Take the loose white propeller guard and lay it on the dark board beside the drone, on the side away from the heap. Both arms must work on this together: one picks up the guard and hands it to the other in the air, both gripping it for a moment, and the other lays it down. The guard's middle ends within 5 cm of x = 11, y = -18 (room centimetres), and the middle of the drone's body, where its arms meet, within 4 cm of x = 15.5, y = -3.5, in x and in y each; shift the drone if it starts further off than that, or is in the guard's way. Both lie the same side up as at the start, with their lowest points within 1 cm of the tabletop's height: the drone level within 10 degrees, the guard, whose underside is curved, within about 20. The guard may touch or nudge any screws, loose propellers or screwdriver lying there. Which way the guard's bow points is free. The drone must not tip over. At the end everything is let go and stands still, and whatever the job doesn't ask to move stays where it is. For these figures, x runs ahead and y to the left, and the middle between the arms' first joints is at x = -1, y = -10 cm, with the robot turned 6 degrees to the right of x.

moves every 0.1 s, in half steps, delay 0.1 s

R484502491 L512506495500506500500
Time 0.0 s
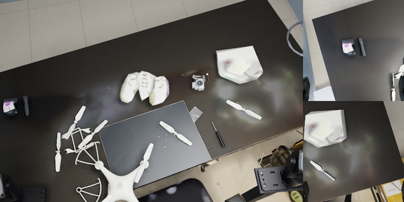C564 R613675370497588548600499509098 L372676352500589545600498504098

R469504482500500502500 L527510487500514498500
R446508469 L547518478502524498500
R432506456500502506500 L563518473504534496500
R436504455502506506500 L565516473506536496500
R438504455502510508500 L567516475508538494500
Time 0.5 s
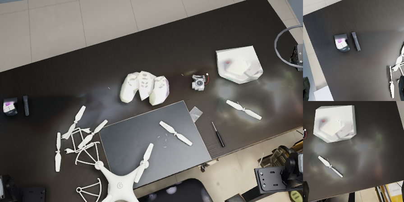C564 R604677365493588547599500514098 L378680348505590543600498494098

R438510455500512506500 L569518476508540494500
R442510459498512506500 L569518478506538494500
R442510459498512506500 L569518478506538494500
R444510459498514506500 L571518478506538492500
R446512457498514506500 L565520477506536492500
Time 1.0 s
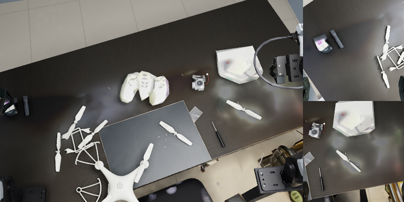C564 R588678357489588546599504516098 L390685342516589542596496471098

R448512457500516506460 L567520473506538492460
R448512457500518504460 L568520471506538492460
R452510461500516504460 L565520473506536492460
R452510461500518504477 L564522471506536492477
R450516463498518502487 L564524469506538492487
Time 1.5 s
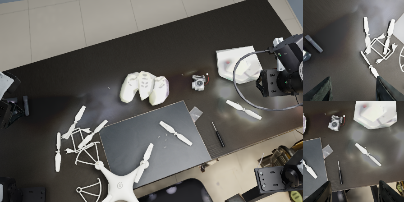C564 R572680348484587546598509517044 L403691335528589537586494449044

R452518465498516502500 L562522469507536490500
R450520467498516502500 L560522465507536490500
R450516467500518502500 L558526463507536490500
R450514469500516502500 L554526463505536490500
R445512471502516502500 L548528458505536490500
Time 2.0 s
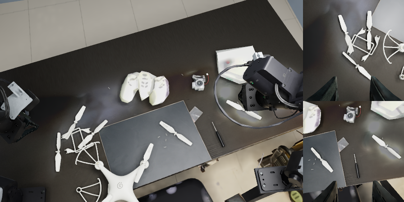C564 R558683339482588544598512516037 L413698327538587531572493431037

R443508473504516504500 L546528454505538490500
R443502473504514506500 L545528452505536490500
R439500475506512508500 L541530448505538490500
R435498475506512508500 L537532448505538490500
R437498477506510508500 L533532450503536490500
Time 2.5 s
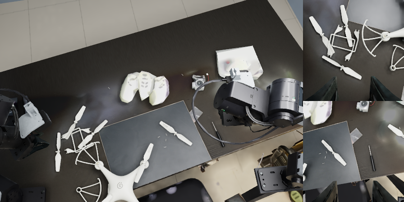C564 R545687331482589542598513514037 L420705318546586522554493416037

R435502477506510508500 L531532446503536490500
R433506477506510508500 L529534443503538490500
R437504477506510508500 L527534445503536490500
R433508479506510508500 L527536445503538490500
R431510480506508508500 L527538445503538490500
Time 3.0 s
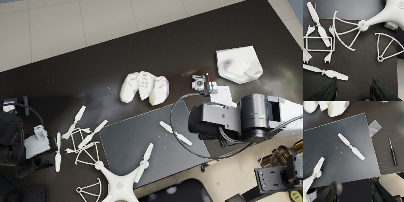C564 R530691324479588542598516513037 L424714306552585512534492406037

R435510483506508508500 L527538449503536490500
R434522489506506508500 L526542453503536488500
R434534495506506508500 L526546457503538488500
R440534499506506506500 L526544461503536488500
R455542510506506506500 L526540469503534488500
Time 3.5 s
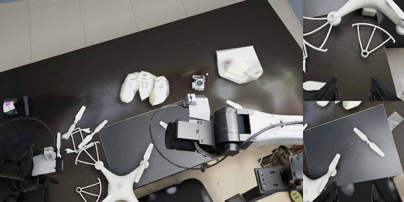C564 R516697319476588542597520512037 L427725297554584499511492401037

R471542519506504506500 L527532477503530486500
R485540525506504504500 L525528483503528486500
R489534523504502502500 L523524485503526488500
R491526526 L521518485501522490500
R495524520 L519514485501520490500
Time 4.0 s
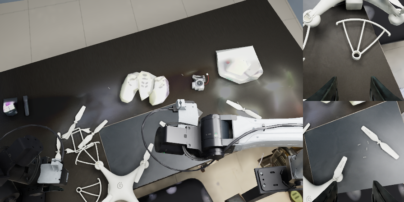C564 R511704320474587542597524511037 L429733294556583493497493400037

R499520514 L517508487498516492500
R501520512504500498500 L515506489498514492500
R503522512 L513508489498514492500
R505524514 L511512487498514494500
R503520516 L511512487496514494500
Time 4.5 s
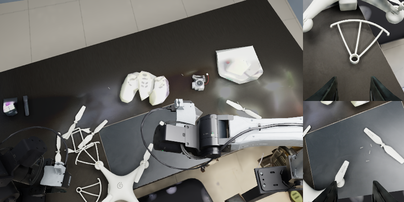C564 R509708322472586543596526511037 L431736293556582490489495401037

R503516514 L511510487496512494500
R505514510 L509504488496510494500
R508512508 L509500490498508494500
R508510506 L509496490496508494500
R510510507500500494500 L507498490496506494500
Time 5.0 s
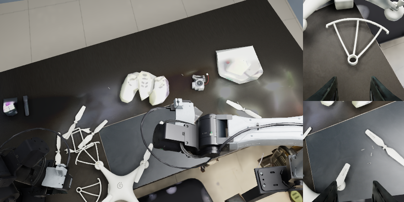C564 R508709324471585544596527511037 L431738292556582488486495401037

R510510507500500494500 L505498490496506496500
R508508504 L505498490496506496500
R506506500 L504498492496504496500
R504504498 L502500494
R504504498 L500500496
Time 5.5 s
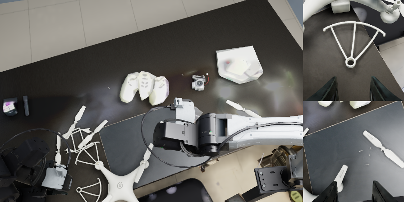C564 R509710325472585544596526511037 L432737291558580486484494402037

R504502500
hold
hold
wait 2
L502522506500500498493
L504540508500498496493
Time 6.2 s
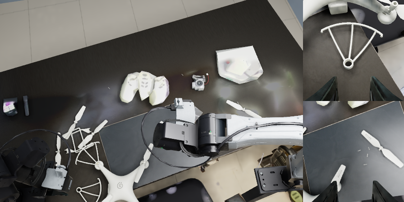C564 R510711325473586544596525511037 L432738291558580484483493402035

L504540508
L514532507
L526518509503500490500
L528520507503500490500
L526516505500498492500
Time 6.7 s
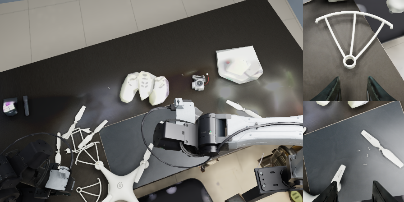C564 R510711325473586544596525511037 L432746291558580484483492402030

L524510505502498492500
L524506505502496492500
L520508505502496494500
L518510505
L518510507
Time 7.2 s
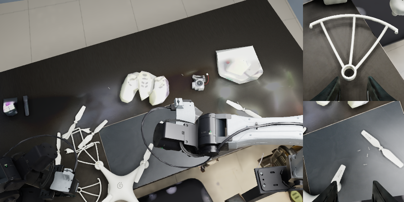C564 R510711325473586544596525511037 L435749290560578483482492402030

L514506509
L509502510504494498500
L505500512504494500500
L503502510504494500500
L502502508504496502500
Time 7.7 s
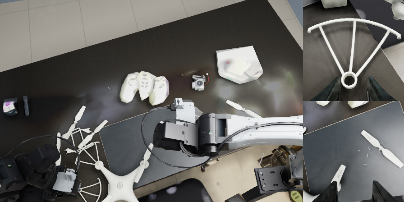C564 R510711325473586544596525511037 L437750290561577482482492402030

L502504508504496502500
L500502506
L500502506
hold
hold
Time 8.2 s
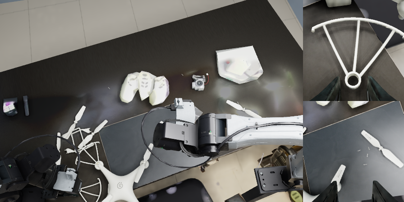C564 R510711325473586544596525511037 L437750291561578484483493402030

hold
hold
L500500500500500500480
L500500500500500500480
L500500500500500500490
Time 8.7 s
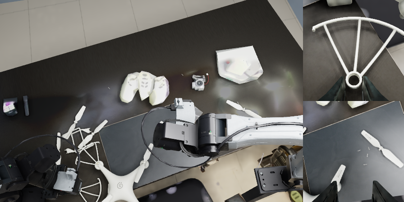C564 R510711325473586544596525511037 L437750291561578485483494402018

hold
hold
hold
L500500500500500500507
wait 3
L500478500
L500458500
L504414502500494500500
L508378506504488500500
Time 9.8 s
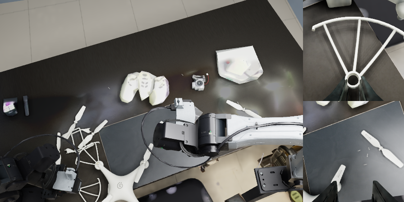C564 R510711325473586544596525511037 L437747291561578485484494402014

L527376523504482502500
L538396540502476508500
L543444552497474512500
L549470559499476510500
L557474561504480504500
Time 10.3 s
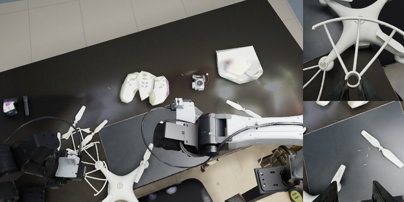C564 R510711325473586544596525511037 L445726297564576494492498400014

L550470549508486496500
L559464553510486491500
L565464559513484489500
L577468568510482491500
L563468557510486491500
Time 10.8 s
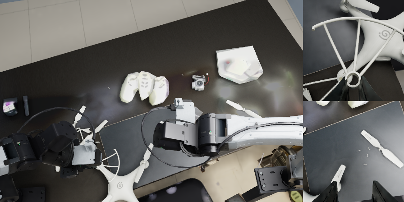C564 R510711325473586544596525511037 L455726307559580500503498400014

L565466557510486491500
L567466562510486491500
L579470570510484491500
L561474555510488491500
L561474555510486491500
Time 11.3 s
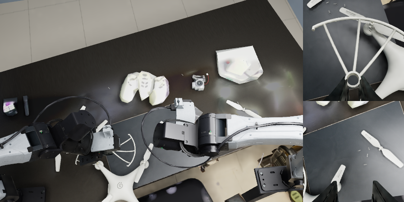C564 R510711325473586544596525511037 L467725317560580508511502401014

L565472559510486493500
L579472570512484493500
L563474557510486493500
L555476553510486493500
L549476551508486492500
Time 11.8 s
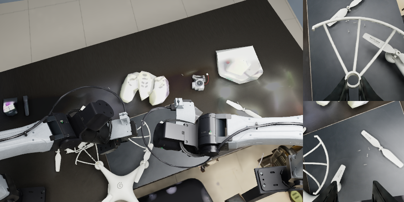C564 R510711325473586544596525511037 L477724327560579516518506402014

L553478551508488492500
L550480547508488494500
L540480538506490494500
L534480534506492494500
L527482525506494494500
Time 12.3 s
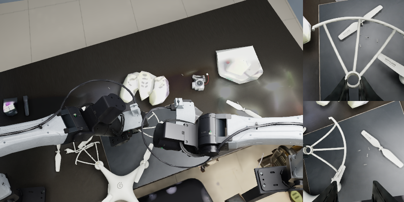C564 R510711325473586544596525511037 L485723334559578521524508403014

L525484523506494496500
L523484521504494496500
L525482523504494496500
L525484523504494496500
L523486521504494496500
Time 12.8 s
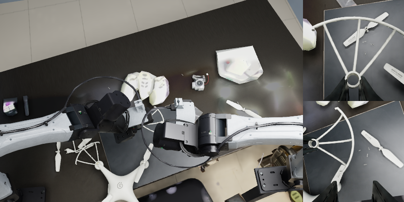C564 R510711325473586544596525511037 L488722337559577523526509404014

L517488519504496496500
L513488515
L513486513
L513486511
L513486511
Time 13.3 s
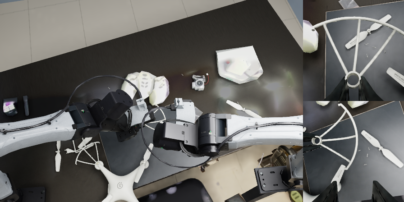C564 R510711325473586544596525511037 L489722338559577524527509404014

L509488510
L506492506
L504496502
hold
hold
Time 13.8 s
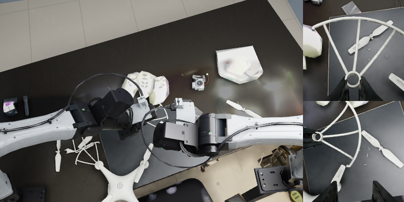C564 R510711325473586544596525511037 L491721339560575526528510405014

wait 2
R492518506
R485532511500500502500
R483534513
R481536513
R479536511498500502500
R482542509
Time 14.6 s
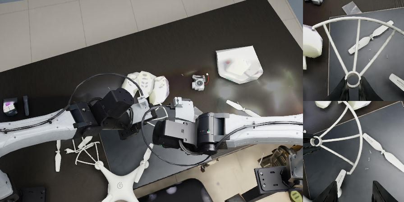C564 R509713327472585545596526510037 L491721339560575526528510405014

R484542507
R484536505
R484534503
R486534503
R488536503
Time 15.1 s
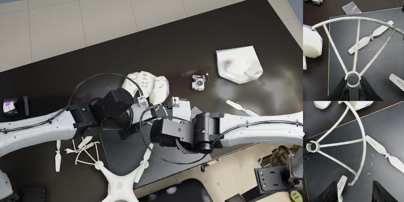C564 R507717329471585545596527510037 L491721339560575526528510405014

R490534503
R492528502
R494524498
R494522496
R496522496
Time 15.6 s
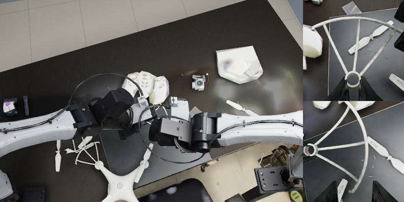C564 R506719330471585545596528510037 L491721339560575526528510405014

R496518496
R498512498
R498504498
hold
hold
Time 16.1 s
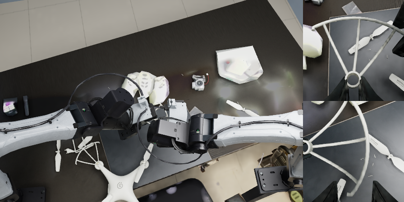C564 R505722329472586543596526510037 L491721339560575526528510405014

hold
R500500500500502500471
R500498500500502500471
R500498500500502500486
hold
hold
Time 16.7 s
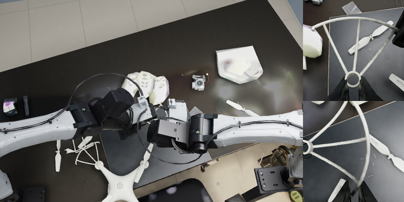C564 R505722329472586543596526510012 L491721339560575526528510405014

hold
R502498500500500500505
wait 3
L500500500500500500522
L500500500500500502522
L500500500500500500513
R498498502
R496498502 L496506500
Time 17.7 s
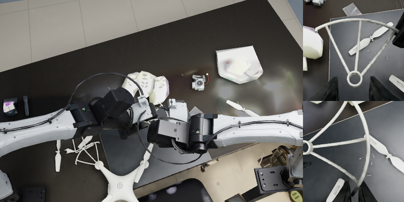C564 R506722329473586543596525510011 L491720339561575526528510405035

R496498502 L496506500
R496498500 L484490493
R496498500 L473476487
R504498492 L456460468497504510500
R511500483500498500500 L442444451495506514500
R519502475498496498500 L433438440493508520500
R519500481 L452452455495508516500
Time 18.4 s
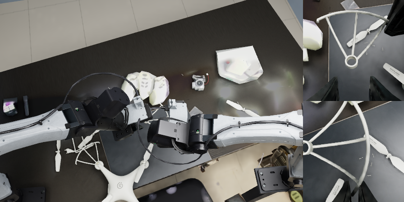C564 R506723329473586543596525510011 L486716336557578524527509404035

R530496465498496498500 L459474444495510520540
R542496454498494498500 L458496428493512526540
R553500439498492496500 L455504408492514532540
R544498454498494498500 L464492430495510524523
R538512462498496498500 L465490434495506522513
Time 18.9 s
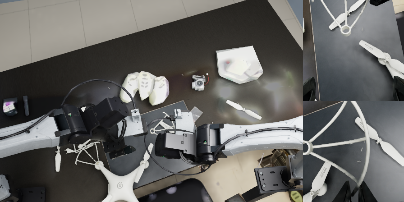C564 R511725322474587541596522514011 L481713324549586517519508402085

R538528466498496496500 L466496430495506522500
R542540460498494494500 L462504420493506526500
R530526467498494498500 L467502434493506522500
R515532479498494502500 L467504438493504522500
R507540490498496504500 L469512436493504524500
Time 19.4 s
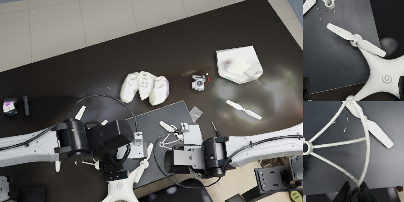C564 R519732314477589539597517518011 L477714308537593509510506401097

R507560490496494500500 L468522424492506530500
R503548490496494500500 L473522437495506526500
R498546492498494500500 L474536455495504526500
R498544492 L474542469495502526500
R500546494 L477544471495502524500
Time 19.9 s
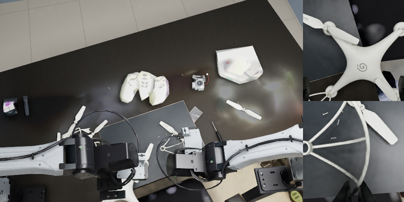C564 R520740314476589538596518519011 L475718296525597504503503400097

R502544494 L479542471495504522500
R502536494 L481534473495504520500
R502530494 L481528479495502518500
R502524494 L483526485495502516500
R506524494 L487522489495502514500
